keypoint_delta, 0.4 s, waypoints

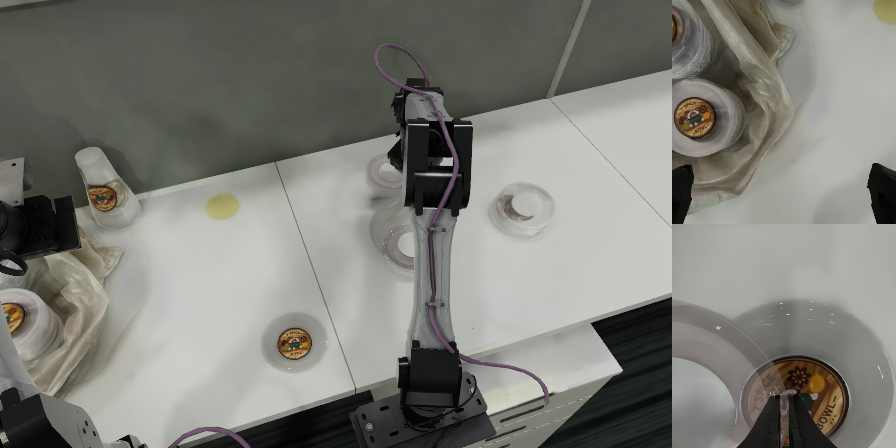R 175 830 798, 13 98 15, 77 -1 -64, 4. L -393 538 401, -14 89 44, 95 0 30, 90. Camera 855, 0 78 63, 100 0 0

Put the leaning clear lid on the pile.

R505457475496501495491501504 L547532518502517470500508476
